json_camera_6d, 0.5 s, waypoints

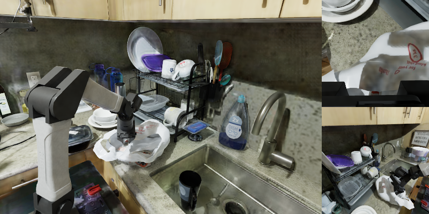R -157 159 819, -16 48 86, 98 -1 19, 24. Camera 553, 3 -91 -41
{"arm": {"position": [-0.157, 0.159, 0.819], "rotation": [-0.101, -0.879, 0.466, 0.982, -0.011, 0.191], "gripper": 0.024}}

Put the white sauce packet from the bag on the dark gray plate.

{"arm": {"position": [-0.153, 0.105, 0.759], "rotation": [-0.235, -0.890, 0.390, 0.936, -0.100, 0.337], "gripper": 0.018}}
